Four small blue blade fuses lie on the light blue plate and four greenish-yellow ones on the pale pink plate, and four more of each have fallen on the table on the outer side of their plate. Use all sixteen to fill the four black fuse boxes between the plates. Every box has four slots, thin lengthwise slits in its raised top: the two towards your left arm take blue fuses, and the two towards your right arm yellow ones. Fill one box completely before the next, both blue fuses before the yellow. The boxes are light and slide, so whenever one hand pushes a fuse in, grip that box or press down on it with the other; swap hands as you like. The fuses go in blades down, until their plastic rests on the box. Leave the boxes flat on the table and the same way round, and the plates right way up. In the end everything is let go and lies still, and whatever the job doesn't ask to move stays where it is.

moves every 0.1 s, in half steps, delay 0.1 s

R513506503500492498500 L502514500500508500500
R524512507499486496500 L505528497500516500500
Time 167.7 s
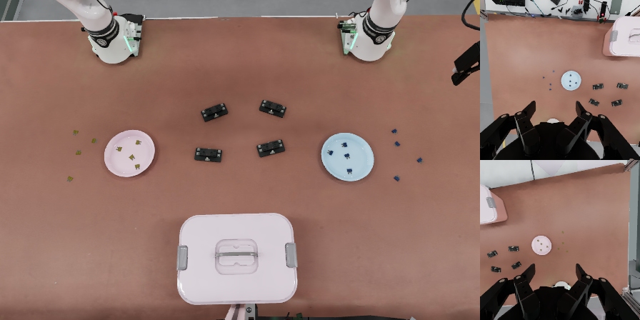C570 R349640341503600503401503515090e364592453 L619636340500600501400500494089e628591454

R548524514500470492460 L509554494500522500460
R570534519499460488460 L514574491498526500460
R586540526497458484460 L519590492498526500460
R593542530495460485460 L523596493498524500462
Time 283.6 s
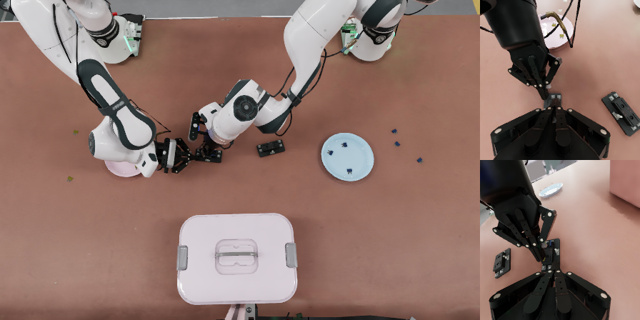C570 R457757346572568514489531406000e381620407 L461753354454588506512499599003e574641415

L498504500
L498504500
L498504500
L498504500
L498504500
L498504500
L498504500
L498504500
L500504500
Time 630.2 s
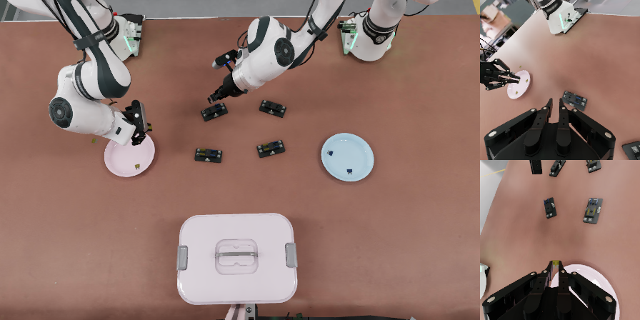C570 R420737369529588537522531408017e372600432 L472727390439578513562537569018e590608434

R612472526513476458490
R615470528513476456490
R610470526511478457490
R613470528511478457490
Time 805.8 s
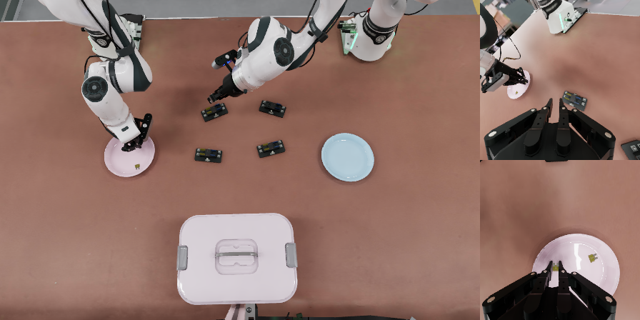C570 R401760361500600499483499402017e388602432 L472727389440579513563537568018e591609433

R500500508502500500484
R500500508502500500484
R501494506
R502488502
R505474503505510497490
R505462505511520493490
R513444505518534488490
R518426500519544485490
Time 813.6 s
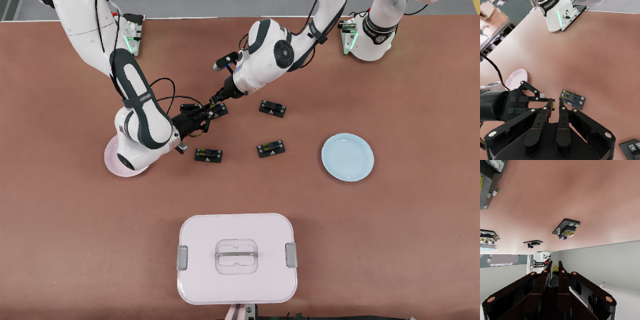C570 R472734386562538569427496568017e399622414 L473730390441580513563536569018e590609432

L481514488
L481512488
L481512488
L481512488
L481512488
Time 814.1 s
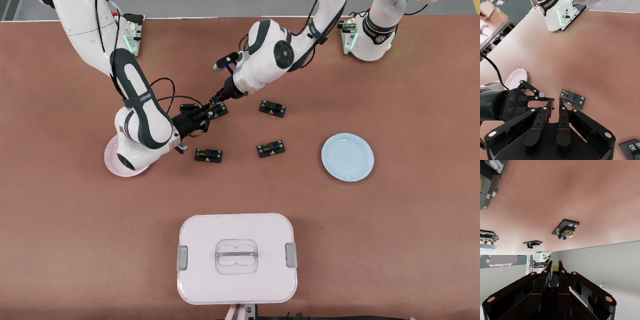C570 R472734387562538569427496568017e399622414 L474730389441580513563536568018e590610431

L481512490
L484508491
L487504497
L494500499
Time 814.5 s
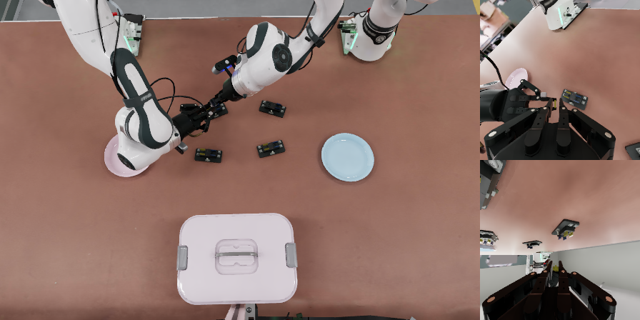C570 R472734387562538569427496568017e399622414 L471732388440579513563537568018e588611430

L498496500
L500494502
L500494502
L502494502
L502494502
L502494502
L502494502
L502494502
L502496502
L502496502500500500482
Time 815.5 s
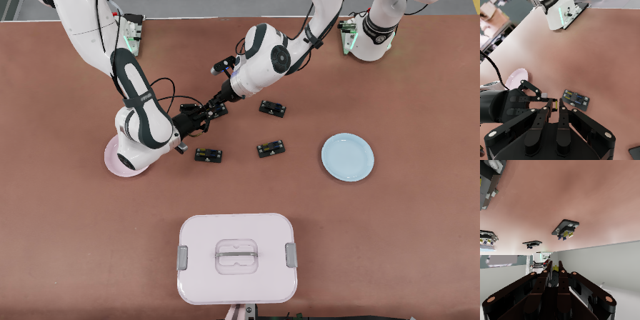C570 R472735387562538569427496568017e399622414 L471732388440579513563537568018e588612430

L502496502500500500482
L502496502500500500483
L502496502
L502496502
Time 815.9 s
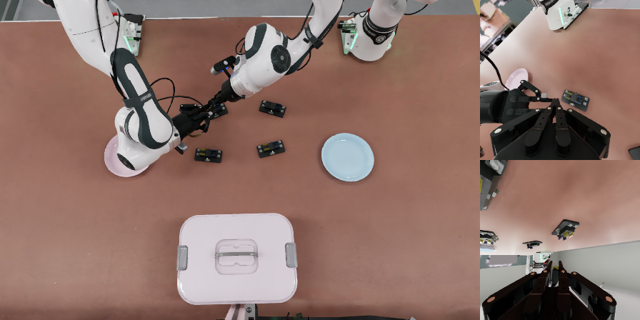C570 R472734387562538569427496568017e399622414 L471732388440579513563537569003e588612430

L502496502
L502496502
L502496502
L502496502
L502496502
L502496502
L502496502
L502496502
L502496502
L502496502
L502496502
L502496502
L502496502
L502496502
L502496500
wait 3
R500500498500500500514
R500500498500500500513
R500500498500500500513
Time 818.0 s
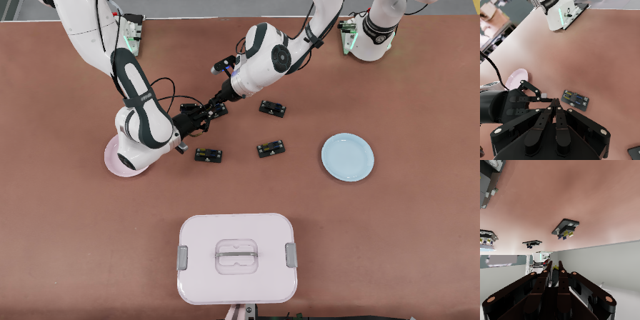C570 R472734387561538569426496568021e399622414 L471732388440579513563537568003e588612430

R500500498500500500505
L502510502
R497502497 L505516503
R497502497 L505518505
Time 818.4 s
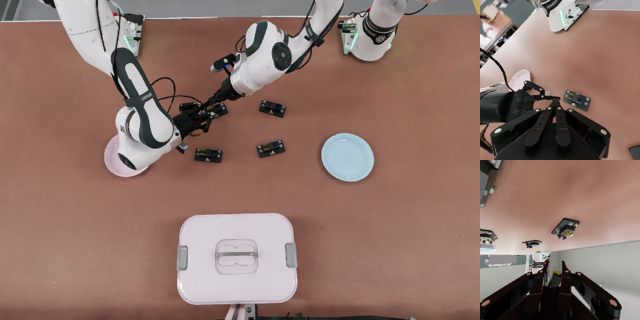C570 R472734387561538569426496567030e399622414 L471729388439578512562538568003e589611430

R497502497 L505516503
R497502497 L505516503
R497502497 L503514503
R497502497 L503514503
R492506490 L505512503
R484510483 L505508505
R483510479493500495500 L518508506505496497497
R483508479486496491500 L530508508507494494497
R492510481471492482500 L552510511512488491497
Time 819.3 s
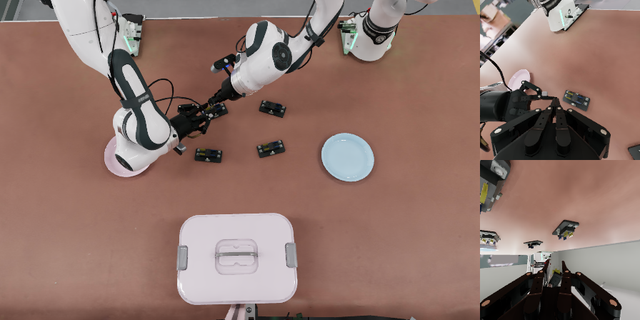C570 R470734385563538568427498569030e398622413 L472730388439579512563538568003e590610431

R500510482462488476500 L571510517516484488497
R514510491455488475500 L589512523520482487497
R527506502455488475500 L601512531520480487497
R529500510463490480500 L591510529518482490497
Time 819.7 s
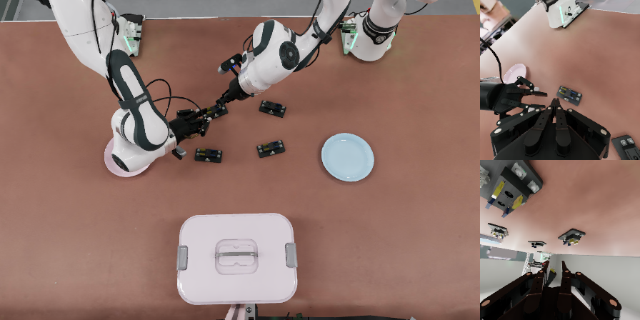C570 R471737381564543564425518564030e398621414 L481732389442581512559531574003e593607433

R533498519465490479471 L591510533516484490497
R536498523465492479471 L592512537516484490497
R534500523467494479472 L588514536516484490497
R534500525465492479488 L590516537516482490497
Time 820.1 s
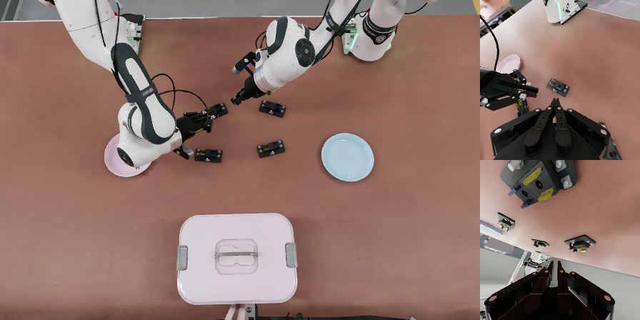C570 R476738382565547560424534555001e399620416 L494734392445583513556524579003e598603436

R534502525463492480500 L591518539516482490497
R530500524465492481500 L584516538514482491497
R532500526463492480500 L585522540516482490497
R533500527463490480500 L585524540516482490497
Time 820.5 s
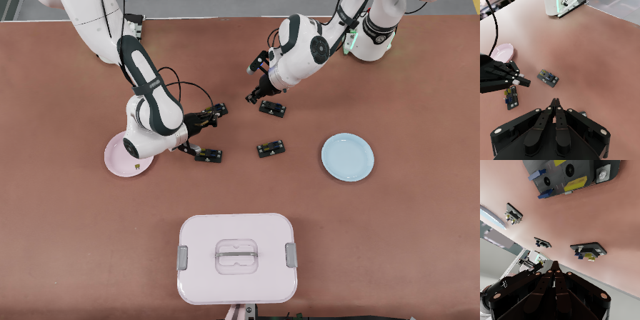C570 R481740384566551555425548545001e400618418 L507737396449585514552518584003e602600439

R528500526465492481500 L576524536515482493497
R533500527461490480500 L571530535516480490497
R537502529456488479500 L568536536516480490497
R541504530450484478500 L552542531516478490497
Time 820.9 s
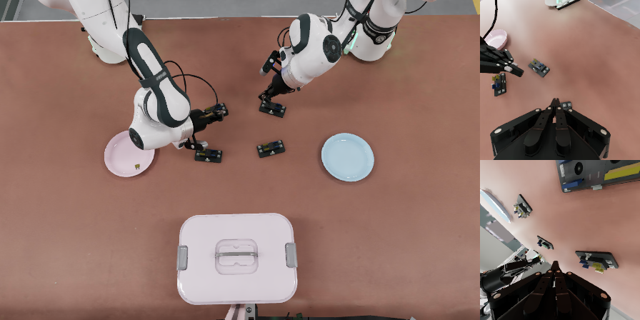C570 R486741385568553550428560534001e401616421 L517741400452586515547511588003e604599441

R542504532448484479500 L538546524518476488497
R544506533448482479500 L520538516514478489497
R542506532448482479500 L506534507512480491497
R540506532446482479500 L498528502507486494497
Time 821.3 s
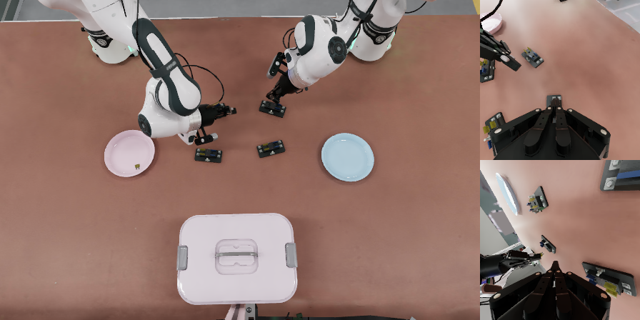C570 R493744388570558542433573512001e403615424 L523746403454587517539503592003e605598441

R540506530447482481500 L494526501505490495497
R538508531447480483500 L492522502503494495497
R538506531447480483500 L492518500503494497497
R539508528446480486500 L490516500503494497497
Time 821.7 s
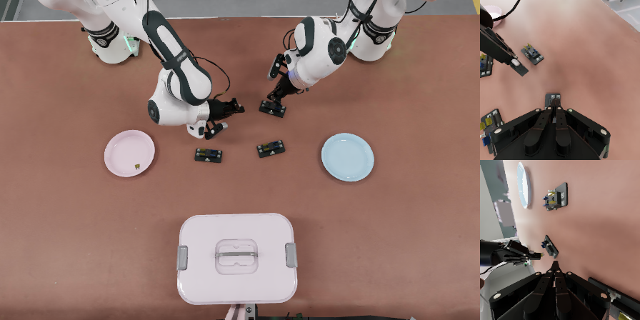C570 R501746390572561534440579487001e406615427 L524747403455588517537501593003e604599441

R537510527446480486500 L490516500503494497497
R537512527446478488500 L490516500503494497497
R539514526446478488500 L490516500503494497497
R538518522446478489500 L490516500503496497497
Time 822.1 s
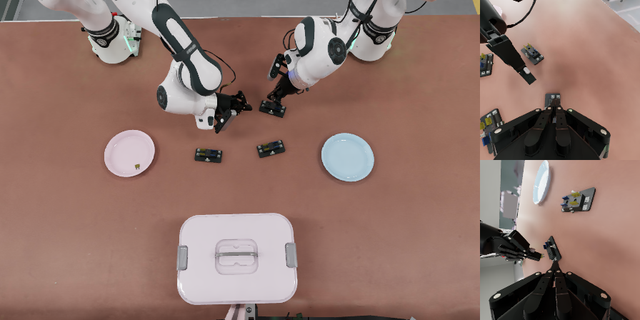C570 R508748393574563523449575458001e409615430 L524748403455588517536501593003e604599441

R535522519451480491500 L490514500
R528522514462482494500 L487512499
R525524509464484496500 L487510499
R525524503464486496500 L487510499
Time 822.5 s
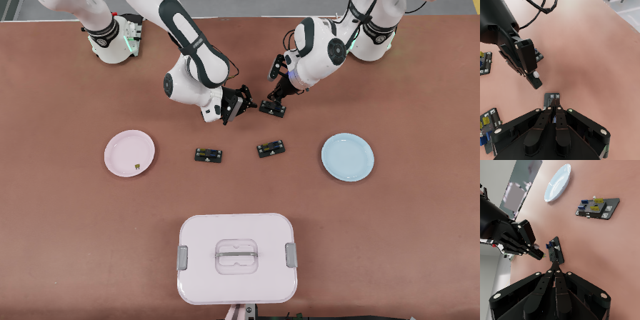C570 R512750396575564517457567439001e412615433 L525748404455588517536500593003e604599440

R527522500464486496500 L487510499
R525520503472488496500 L487510499
R525522503469486497500 L487510499
R524522499462486496500 L487510499
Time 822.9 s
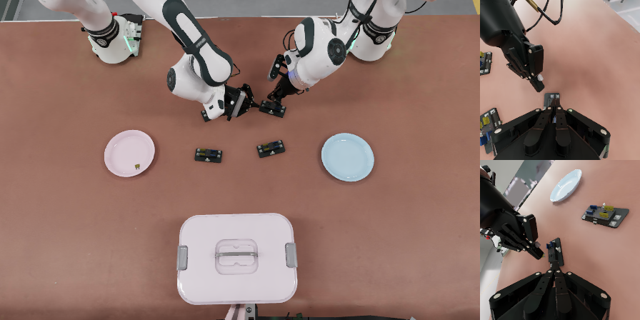C570 R514751396575565512462558428001e413616434 L524748404455588517536500593003e604599440

R522522497465486498500 L489510496
R518520500469488499500 L491508498
R516518498473490500500 L497506497
R513516495479492499500 L499502496
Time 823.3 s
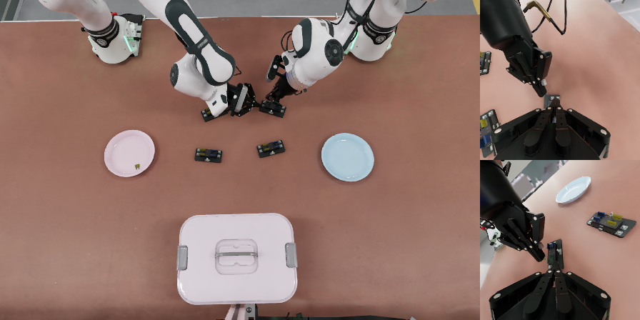C570 R516752397576565507467548418001e415617435 L523749404455588517535499594003e603600439

R509514494485496499500
R509512494490498500500
R507512494492498502500
R507512496494498501500
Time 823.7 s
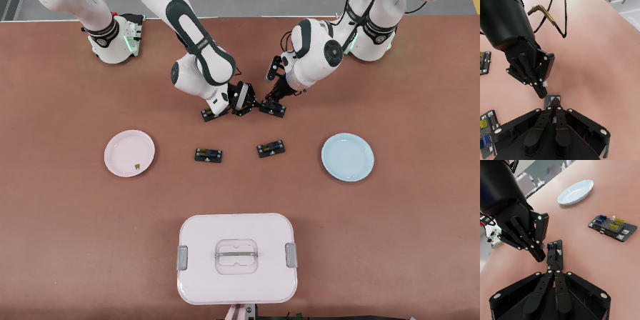C570 R516752397576565506468545416001e416617435 L523749404455588517535499594003e602600439

R507512496494498501500 L503500497
R507512496494498501500 L504500499
R507512496494498501500
R507512496494498501500
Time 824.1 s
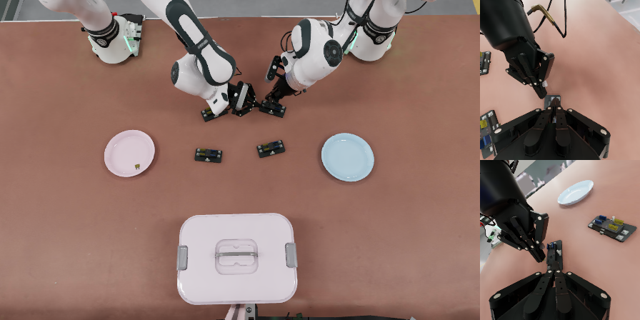C570 R516752396576565506469545416001e416617435 L523749404456588517535499594003e602600439

R508512498
R506510499
R504506499
hold
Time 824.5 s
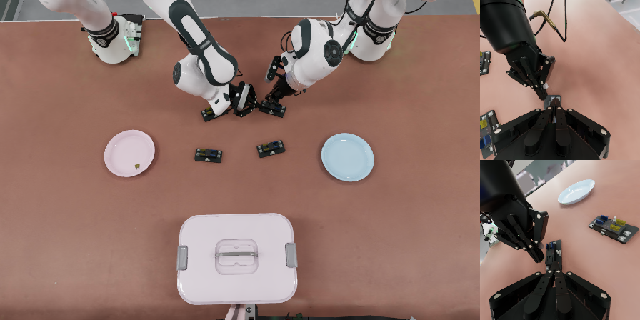C570 R517754396576565505469543415001e417618435 L523749403456588517535499594003e602600439

hold
hold
hold
hold
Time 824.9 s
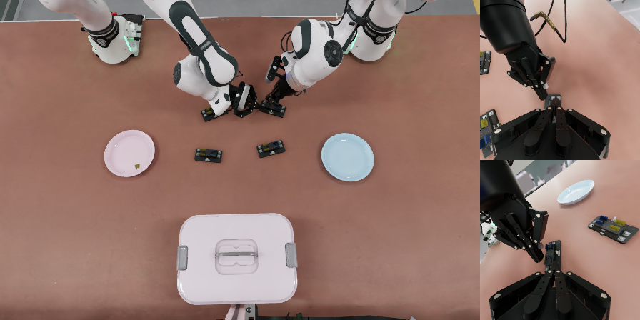C570 R517754396576565505469543415001e417618435 L523749403456588517535499594003e602600439

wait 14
R502504502 L500500498
R505510505 L500504498
R505514503 L500506498
R503520503 L498508498
R502522500 L498508498
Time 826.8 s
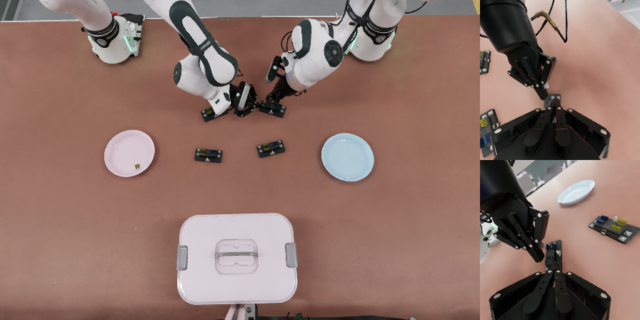C570 R518755397576565505469543415001e418618435 L523750403456588517535499594003e602600439

R503524497 L498510498
R505522497 L498512498
R505518497 L498512498
R507514496 L498514498
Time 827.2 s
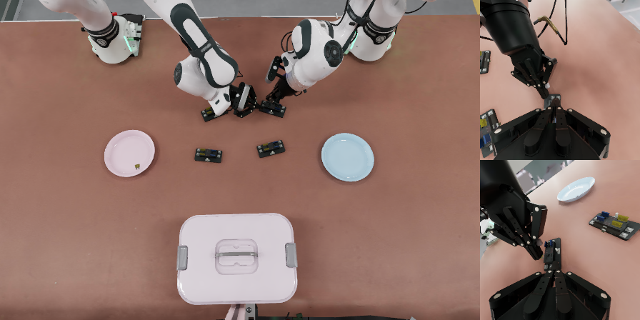C570 R517757397575565505469542415001e418619435 L523750403456588517535499594003e602600439

R507510496 L498514498
R507508496 L497514497
R505508497 L497514497
R505508497 L495512495
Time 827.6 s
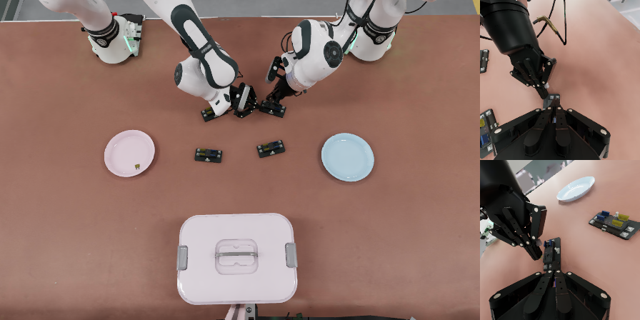C570 R517757397576565505469542415001e419620435 L524751404456588518535498594003e602601438

R505506497 L495512495
R503506497 L494512493
R503506497 L494512493
R503506497 L494512493
R503506497 L494512493
R503504497 L494510493
R504504499 L497510495
R502504500 L497510497
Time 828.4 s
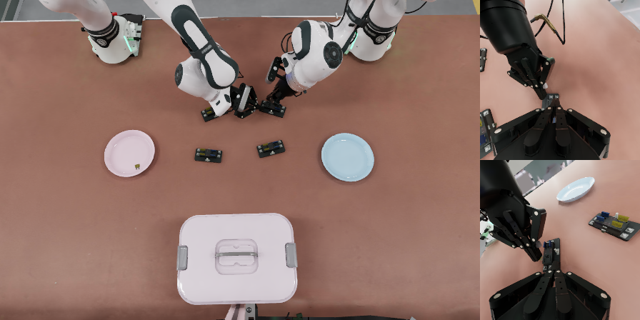C570 R518757396576565504469542415001e419620435 L524751404457588518535498594003e602601438

R500504500 L497510497
R500504502 L495510495
R500504502 L494510491
R500504502 L492510490
R500504502 L489512488
R500504502 L492514490
R500504502 L492516492
R500504502 L490516490
R500504502 L490516490
R500504502 L490514490
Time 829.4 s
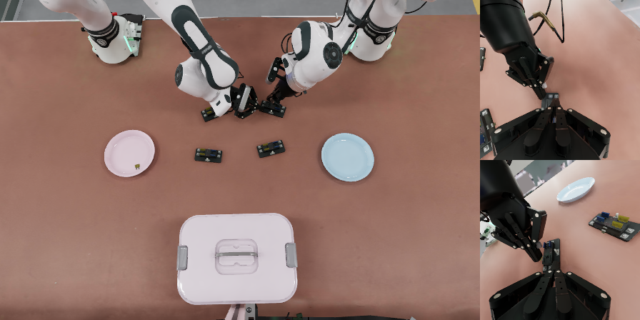C570 R518757396576565505469542415001e419620435 L524752404457588518535498594003e601601437

R500504502 L490514490
R500504500 L488514490
R500504500 L488514490
R498504500 L488514490
R498504500 L488514490
R498504500 L488514490
R498504500 L490514490
R498504500 L490514494
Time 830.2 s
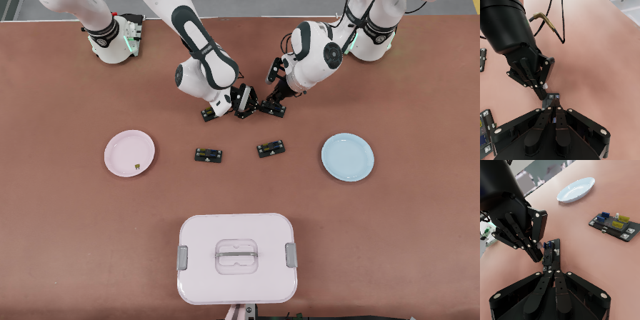C570 R518757396576565505469543415001e419620435 L524752404456588517536499593003e601601437

R498504500 L493514495
R498504500 L495514495
R498504500 L495514497
R498504500 L495514497
R498504500 L495514497
R498504500 L495514497
R498504500 L495514497
R498504500 L495514497
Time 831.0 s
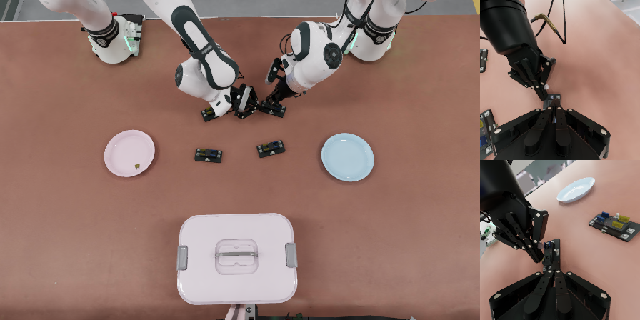C570 R518757396576565505469543415000e419620435 L523752403456588517535500594003e601602437

R498504500 L493510497
R498504500 L494500499
R498504502 L496500499
R498504500 L496500499
R498504500 L496500499
R498504502 L496500499
R498504502 L496500499
